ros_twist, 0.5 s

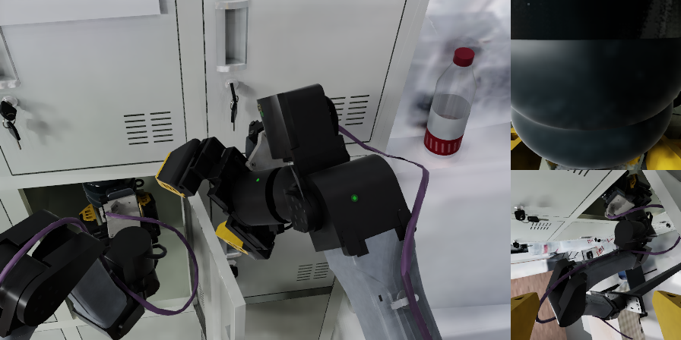R 186 -97 590, 48 63 -61, -20 -59 -78, 92. L 435 37 304, 98 22 -2, 22 -98 2, 73. Camera -230 -77 1112, 66 -13 -74, -16 -99 3

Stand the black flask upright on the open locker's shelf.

right_twist: {linear: {x: 0.000, y: 0.000, z: 0.000}, angular: {x: 0.00, y: 0.00, z: 0.00}}
right_gripper: {position: 0.093}
left_twist: {linear: {x: 0.037, y: 0.003, z: 0.001}, angular: {x: 0.00, y: -0.01, z: 0.00}}
left_gripper: {position: 0.032}
